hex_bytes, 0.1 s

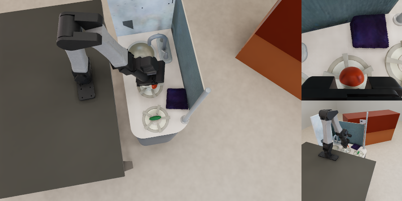R -19 1018 365, 48 88 -3, -7 1 -100, 14. Camera 1069, 0 96 26, 100 0 0

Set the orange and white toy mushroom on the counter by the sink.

8237FF7C47FF81F802E1B
